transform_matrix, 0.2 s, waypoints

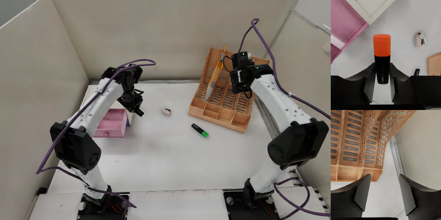R 416 -344 263, 58 -53 -61, -26 -84 48, 54. L 360 182 208, 39 15 -91, 71 -68 19, 26. Camera -124 53 795, 62 -2 -78, -3 -100 0
right matrix: 0.770 -0.262 0.582 0.416 0.120 -0.837 -0.535 -0.344 0.627 0.481 -0.613 0.263; gripper: 0.054
left matrix: 0.590 0.708 0.389 0.360 0.720 -0.679 0.145 0.182 0.367 0.195 -0.910 0.208; gripper: 0.026

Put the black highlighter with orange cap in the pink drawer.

right gripper: 0.055
left matrix: 0.233 0.900 0.369 0.361 0.909 -0.336 0.246 0.244 0.346 0.278 -0.896 0.235; gripper: 0.000
